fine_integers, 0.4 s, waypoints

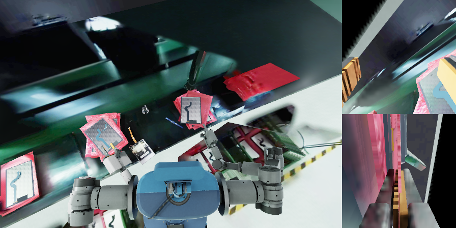R 477 -224 20, 96 28 -1, 1 0 100, 0. L 279 375 217, 80 58 16, 51 -50 -70, 58. Camera -81 23 1202, 49 -1 -87, -4 -100 -1
47691,-22397,2013,10699,14180,14076,21,27892,37517,21686,-15614,1275,-14039,5819

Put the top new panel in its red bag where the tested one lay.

47470,-22448,3026,10687,14104,14144,0,27890,37508,21675,-15626,1274,-14044,5816
